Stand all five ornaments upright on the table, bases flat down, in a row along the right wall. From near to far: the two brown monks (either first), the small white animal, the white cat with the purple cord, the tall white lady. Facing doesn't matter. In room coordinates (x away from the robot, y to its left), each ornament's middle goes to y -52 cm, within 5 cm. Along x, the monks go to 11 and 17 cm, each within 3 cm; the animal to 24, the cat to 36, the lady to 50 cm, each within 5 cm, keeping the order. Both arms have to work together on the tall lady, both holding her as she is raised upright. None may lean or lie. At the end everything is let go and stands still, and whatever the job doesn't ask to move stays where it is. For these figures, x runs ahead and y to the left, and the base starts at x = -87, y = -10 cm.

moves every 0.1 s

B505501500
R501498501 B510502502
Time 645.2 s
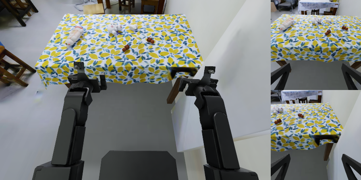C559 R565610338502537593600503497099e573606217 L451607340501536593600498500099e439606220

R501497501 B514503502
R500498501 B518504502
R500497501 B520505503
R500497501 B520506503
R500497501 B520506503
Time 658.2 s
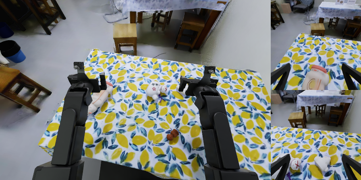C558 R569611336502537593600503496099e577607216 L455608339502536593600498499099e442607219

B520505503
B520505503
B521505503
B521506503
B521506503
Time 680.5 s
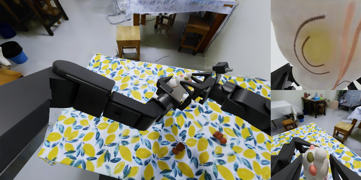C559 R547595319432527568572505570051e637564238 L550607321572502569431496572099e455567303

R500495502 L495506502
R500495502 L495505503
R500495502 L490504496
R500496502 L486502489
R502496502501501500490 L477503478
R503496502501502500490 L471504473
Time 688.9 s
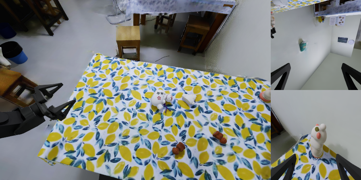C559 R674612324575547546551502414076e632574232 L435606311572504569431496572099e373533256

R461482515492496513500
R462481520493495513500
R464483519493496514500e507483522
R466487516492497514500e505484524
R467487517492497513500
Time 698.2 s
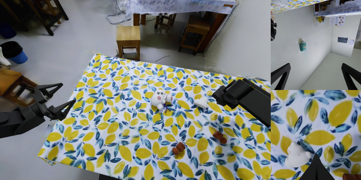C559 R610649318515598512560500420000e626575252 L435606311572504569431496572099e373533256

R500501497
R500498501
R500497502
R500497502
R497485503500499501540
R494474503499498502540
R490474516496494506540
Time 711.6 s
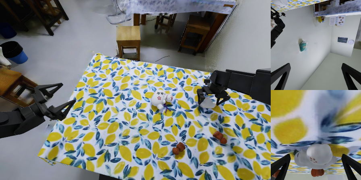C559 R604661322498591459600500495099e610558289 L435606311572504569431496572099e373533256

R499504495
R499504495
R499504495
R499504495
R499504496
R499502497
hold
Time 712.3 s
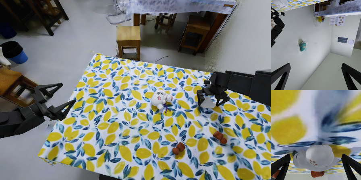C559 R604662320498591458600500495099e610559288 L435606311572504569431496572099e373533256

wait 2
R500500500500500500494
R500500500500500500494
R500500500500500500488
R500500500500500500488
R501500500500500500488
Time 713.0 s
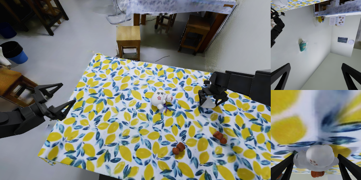C559 R604662320498591458600500495081e610559288 L435606311572504569431496572099e373533256

R501500500500500500488
R501500500500501500488
R501500500500501500488
R501500500500500500494
R501501500500500500494
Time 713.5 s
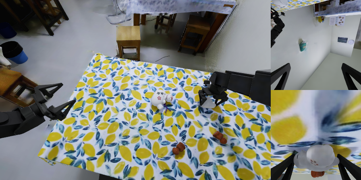C559 R604662320498591458600500495080e610559288 L435606311572504569431496572099e373533256

R501501500500500500494
R500500500500500500504
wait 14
R501484500
R501468500
R505459501504506501500
R513458504508513500500
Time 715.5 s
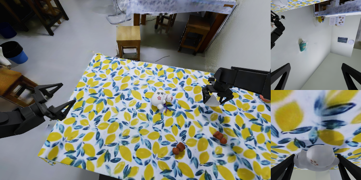C559 R606652320497591460599498488080e617553285 L435606311572504569431496572099e373533256

R515472498508516501500
R513483498508516501500
R512490499508517500500
R514494497508517499500
R517498493507517497500
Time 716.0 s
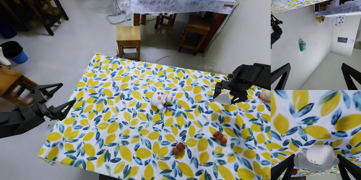C559 R615646320490597476590499457080e628547275 L435606311572504569431496572099e373533256

R518498493507518497500
R517498494508517497500
R519498494508517496500
R520498492507517495500
R521498491508516494500
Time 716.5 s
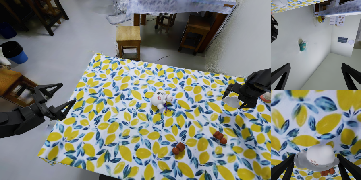C559 R624646317494599491574498432080e634546267 L435606311572504569431496572099e373533256

R522498490509515493500
R524498487508514492500e512508469
R525498485508513490500e511512467
R525499486509513489500
R524498484509512489500
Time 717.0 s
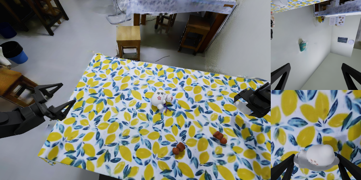C559 R639647310515599507551498414080e639551252 L435606311572504569431496572099e373533256

R529496485509511487500
R530497480508509487500e505514465
R530498479508507486500e503518463
R525501479508506486500
R520501480507504487500
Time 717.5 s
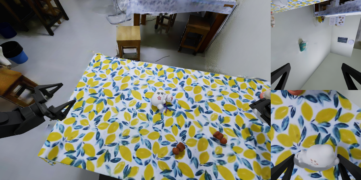C559 R657646299545588515538497407080e641556237 L435606311572504569431496572099e373533256

R520500481507503487500
R522502478507502486500e495519468
R523504477506502486500e493522467
R518508477507503488500
R521508478507502487500
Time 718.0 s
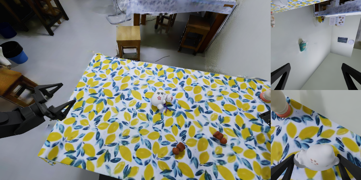C559 R669646290567570525536499407080e639562224 L435606311572504569431496572099e373533256

R528506476506503484500
R530510471504504484500
R528514471504504485500
R518512478502504492500
R514516482501504495500
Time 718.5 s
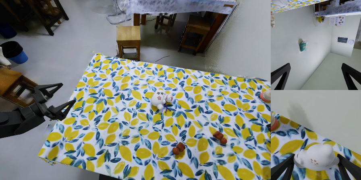C559 R680649280582550528533499406080e635568218 L435606311572504569431496572099e373533256

R513516489502502494500
R512521485500503494500
R510518489501503495500e487520502
R508513494501502496500e489516502
R504510494501503498500
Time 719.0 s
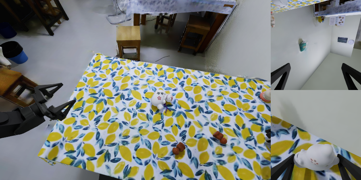C559 R684656275586543528531498405080e631575218 L435606311572504569431496572099e373533256

R504506498
R503506502
R501508503
R499510500
R499510500
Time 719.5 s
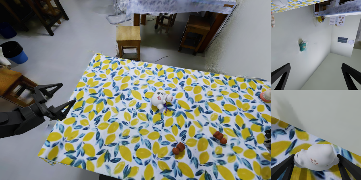C559 R686658276587542527530499405080e630577219 L435606311572504569431496572099e373533256

R499510500
R498507501
R498505500
R499503501
R499503501
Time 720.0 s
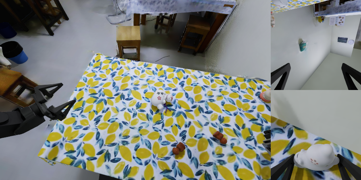C559 R686660275587541527529499404080e629578220 L435606311572504569431496572099e373533256

R498503502
R498502502
R498502501
hold
hold
R500502500
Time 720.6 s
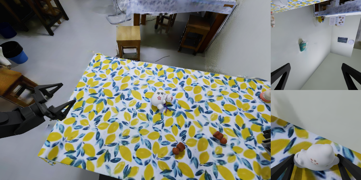C559 R685660276587542527530499405080e628579220 L435606311572504569431496572099e373533256

R500504500
R499505500
R498507499
R500500500
R500500500500500500500
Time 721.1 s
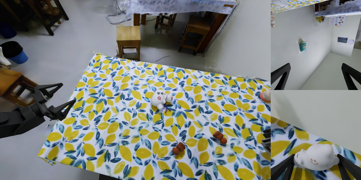C559 R686660276588540527530499405080e628579221 L435606311572504569431496572099e373533256

hold
hold
R499500500500500500516
R499500500500500500516
R499501501500500501512
hold
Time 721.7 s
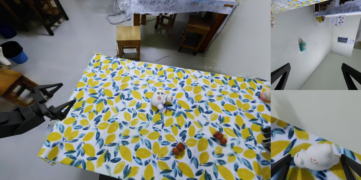C559 R686660276588540527530499404095e628579221 L435606311572504569431496572099e373533256

hold
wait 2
R495494498
R489487496
R478480497
R477472497503498500500
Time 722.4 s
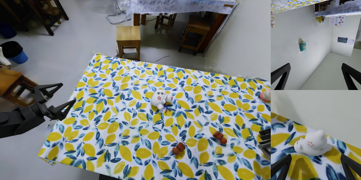C559 R679658272588542524528497404095e629578216 L435606311572504569431496572099e373533256

R474471508506495504500
R470476515507493508500
R468481520507490510500
R467484521507489512500
R469486520507489512500e505488487
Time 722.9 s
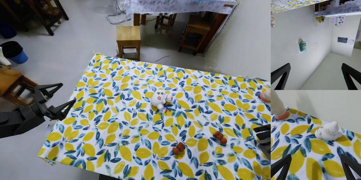C559 R665652277578551537538509408095e632572208 L435606311572504569431496572099e373533256

R470487521507489513500e504490489
R470489521507489513500
R469491521506488513500
R472490521505487513500
R471492520504486514500
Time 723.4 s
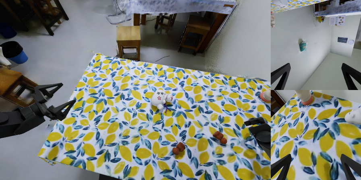C559 R647649288550564559551533421095e634568205 L435606311572504569431496572099e373533256

R471494519503486513500
R471496518503486513500
R469497518502486513500
R472496518502486513500
R471495521502485513500e502499507
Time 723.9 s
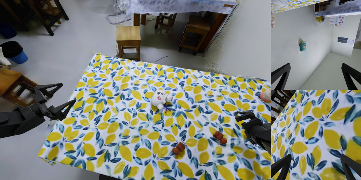C559 R629649297515570570558551437095e636564207 L435606311572504569431496572099e373533256

R474495521502486511500e500503508
R474496520502487511500
R475500517501487511500
R475502516500487511500
R475502516500487510500
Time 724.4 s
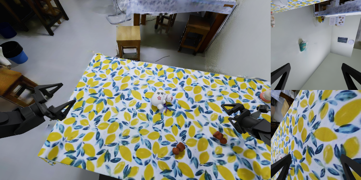C559 R613646307479567571560566455095e636566213 L435606311572504569431496572099e373533256

R474502517500488510500
R471504515499487511500
R470505515499487511500
R472504515499488510500
R471503515499489510500
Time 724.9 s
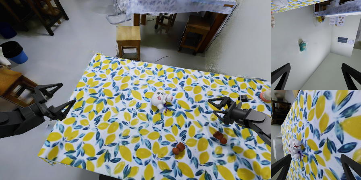C559 R598646313452561563557576469095e634572221 L435606311572504569431496572099e373533256

R470504515499489510500e485521518
R469504515499488510500e483522520
R469504516499489509500
R470503515499489508500
R469503514499488509500
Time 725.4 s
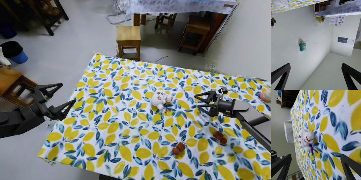C559 R578645320426550545548586482095e626581232 L435606311572504569431496572099e373533256

R468505513499488509500
R470505514498490507500
R482505509498495504500
R485502508499496504500
R486503505499495504500
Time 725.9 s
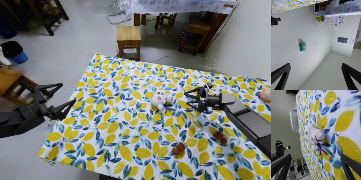C559 R567645323416543533541590488095e620586242 L435606311572504569431496572099e373533256

R482503509499495504500
R484501508499495504500
R489502506499497503500
R493504504499498502500
R493503503499498502500
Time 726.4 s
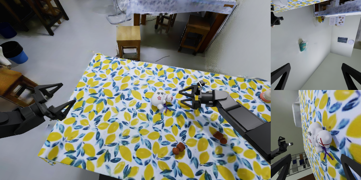C559 R560646326411538525537592491095e615588248 L435606311572504569431496572099e373533256

R493502504499498502500
R493501505500498502500
R493501505499498502500
R494502503
R497502503e494505501
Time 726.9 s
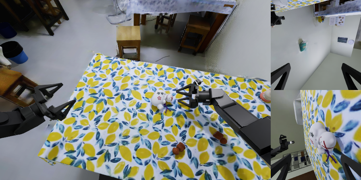C559 R556646327409536521535593492095e612589251 L435606311572504569431496572099e373533256

R499502501e496504499
R500501502
R502500502
R502500502
R502500502
R502501501
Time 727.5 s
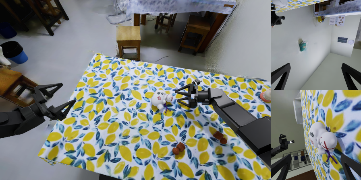C559 R556646327409536520535593492095e611590251 L435606311572504569431496572099e373533256

R502501500
hold
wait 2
R494507502
R488513504500499500500
R479514505
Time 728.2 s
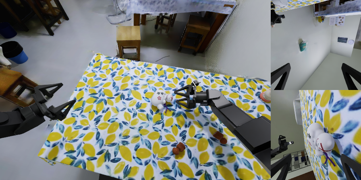C559 R555648327409536521535593491095e610591252 L435606311572504569431496572099e373533256

R478507507
R481504505
R484505502
R488504501
R489502501
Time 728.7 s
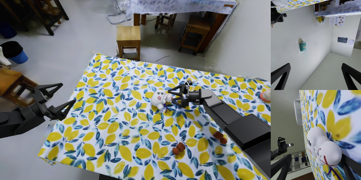C559 R547651330409535521534594491095e605593255 L435606311572504569431496572099e373533256

R490501502
R489500502
R488500502
R488500501
R488500501501497500500
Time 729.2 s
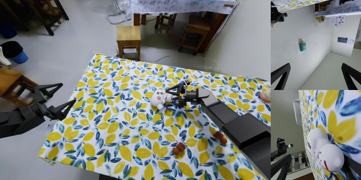C559 R545651331409535522534594491095e603594256 L435606311572504569431496572099e373533256

R491499501501497500500
R494499501
R496499500
R496499500
R496499500
R496499500
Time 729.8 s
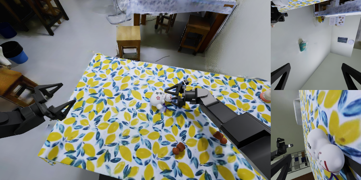C559 R543651331409535521534594491095e602594256 L435606311572504569431496572099e373533256

R497499501
R497499500
R498499500
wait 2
R500502501
R500502502
R500502504
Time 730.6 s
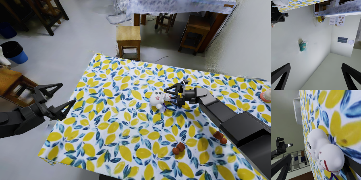C559 R543651331409535520534594492095e602594257 L435606311572504569431496572099e373533256

R501503504
R500503503
R498502502
R497502501
R496501501
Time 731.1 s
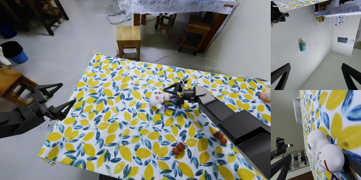C559 R542651332408535520534594493095e601594259 L435606311572504569431496572099e373533256

R497501500
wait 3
R504501499
R508501498
R510501500
R512501501
R511501504
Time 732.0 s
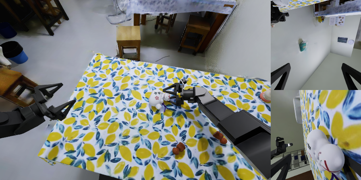C559 R541651332408535518534594493095e601594259 L435606311572504569431496572099e373533256

R509500507
R505500507
R502501504
R498502502
R495501501
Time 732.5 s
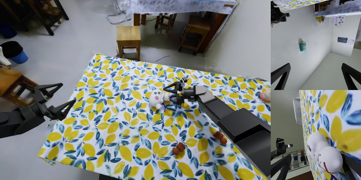C559 R542651334409536519535593493095e600593260 L435606311572504569431496572099e373533256

R496501501
hold
hold
hold
R497502501499500493495
R494503502497500487495
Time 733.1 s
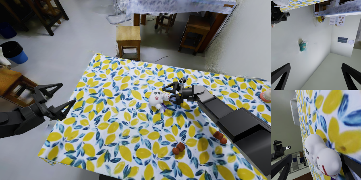C559 R541652334410539520538592490092e600593260 L435606311572504569431496572099e373533256

R494500499499499489493
R494500497499498490493
R496501499498499488493
R497498500499499488493
R497497499500498491493
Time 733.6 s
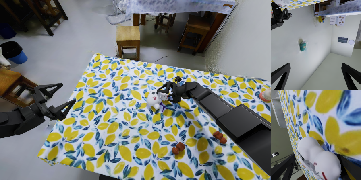C559 R536655335422560516558580484078e601592262 L435606311572504569431496572099e373533256

R499496500501498493493
R503496502501499495493
R504494502502500499493
R506495502502500500493
R508497501501500499493
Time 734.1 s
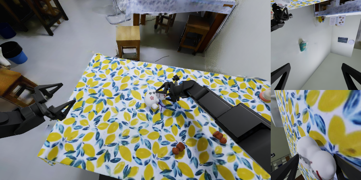C559 R535655335424563516562577485064e601592263 L435606311572504569431496572099e373533256

R508498500500500499493
R508498501501500499493
R506499501501501500493
R504500500500501500493
R503501499499500500493
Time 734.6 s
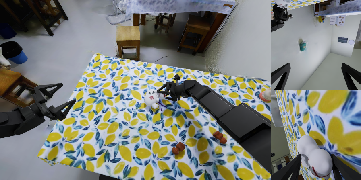C559 R536654335424563516562577486057e602591262 L435606311572504569431496572099e373533256

R503501499499500500493
R503502500500501500495
R502502500500501500495
R502502499499500499506
hold
R501502500
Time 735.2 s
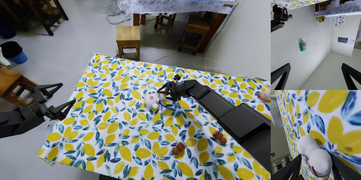C559 R536654335425564516562577486056e602591262 L435606311572504569431496572099e373533256

hold
hold
R499497500502500508514
R498494501503500516506
R500498500502502518500
R500503498501503518500
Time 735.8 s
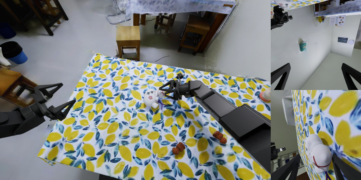C559 R537649336415549518549587493062e602591262 L435606311572504569431496572099e373533256

R495505496499501511500
R490507498498501504500
R488502500
R489500500
R489500500
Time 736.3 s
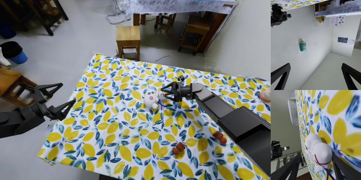C559 R538650335411542519541591491062e601593261 L435606311572504569431496572099e373533256

R489500500
R491500500
R495500500
hold
hold
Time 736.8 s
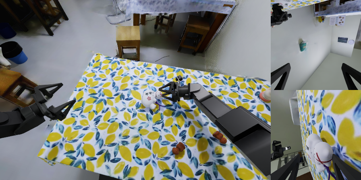C559 R536650335411541519540591492062e600593261 L435606311572504569431496572099e373533256

hold
R500501499500494501538
R500500499500489502538
R500502502499487502525
R498500504500486502505
